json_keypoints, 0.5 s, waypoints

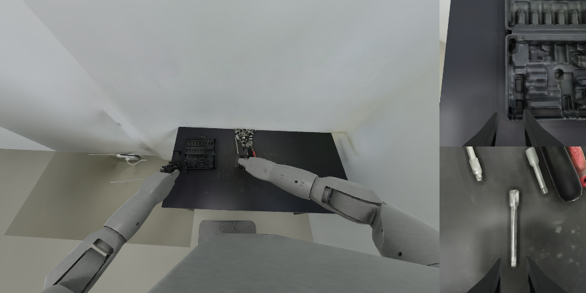R 512 -83 61, 33 -8 -94, -21 -98 1, 23. L 499 315 79, 52 0 -85, 0 -100 0, 22. Base. Head 0 63. Camera 162 57 976, 46 1 -89, 1 -100 -1
{"right": {"points": [473.0, -73.5, 173.6, 516.9, -62.0, 60.5, 507.8, -103.8, 60.8]}, "left": {"points": [436.1, 315.0, 181.7, 498.8, 293.4, 79.5, 499.0, 335.8, 79.4]}, "base": [0.0, 0.0, 0.000], "head": [0.000, 1.093]}

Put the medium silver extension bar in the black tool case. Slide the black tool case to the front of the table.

{"right": {"points": [478.4, -74.3, 169.3, 522.8, -62.4, 56.5, 513.7, -103.8, 56.5]}, "left": {"points": [441.3, 322.3, 177.9, 504.3, 301.8, 75.6, 504.1, 344.5, 75.9]}, "base": [-0.1, -0.2, 0.000]}
